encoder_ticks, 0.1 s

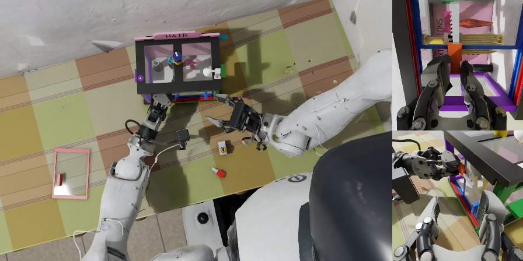R joints 1 -82 -60 -103 23 32 -61, 349 97 146, 57 81 -14, 82 -57 0, 60. L joints 84 -45 -51 -81 137 37 17, 424 215 117, 77 -63 0, 0 -1 -100, 13. Camera 209 171 1185, 8 -1 -100, -25 -97 -1
2054,1118,1367,877,2307,2408,1349,60,3000,1541,1465,1124,3611,2467,2239,13

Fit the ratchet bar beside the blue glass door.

2054,1118,1367,877,2307,2408,1349,60,3004,1536,1463,1123,3620,2478,2229,0
